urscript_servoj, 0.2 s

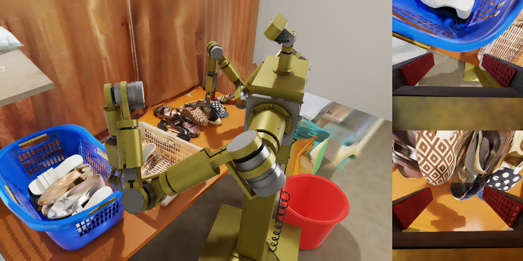R joints -58 85 -109 116 24 -144 -148, 412 -425 133, 0 -1 -100, 3 -100 1, 83. L joints -143 -71 117 -112 -63 141 -60, 423 416 256, 1 -4 -100, 2 -100 4, 83. Camera -71 994 966, 31 -76 -56, -93 -38 0
servoj([-1.0064, 1.4794, -1.9056, 2.0295, 0.4202, -2.5072, -2.5794]) # right
rq_move(0) # right
servoj([-2.5031, -1.2373, 2.0358, -1.9569, -1.0943, 2.4537, -1.0478]) # left
rq_move(0) # left

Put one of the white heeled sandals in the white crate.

servoj([-1.0001, 1.4822, -1.9064, 2.0254, 0.4208, -2.5090, -2.5775]) # right
servoj([-2.5776, -1.2177, 2.0763, -1.8036, -1.0682, 2.3802, -1.1547]) # left
